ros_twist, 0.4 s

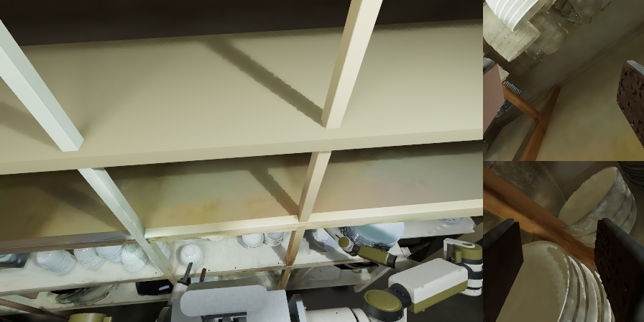R 573 -380 181, 88 28 -39, -4 -76 -65, 41. L 305 170 156, 96 -27 0, 20 71 67, 67. Camera -61 -37 1289, 66 -3 -75, -7 -100 -3

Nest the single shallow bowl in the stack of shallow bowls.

right_twist: {linear: {x: -0.035, y: -0.009, z: 0.009}, angular: {x: 0.02, y: -0.11, z: 0.00}}
right_gripper: {position: 0.040}
left_twist: {linear: {x: 0.000, y: 0.000, z: 0.000}, angular: {x: 0.00, y: 0.00, z: 0.00}}
left_gripper: {position: 0.066}
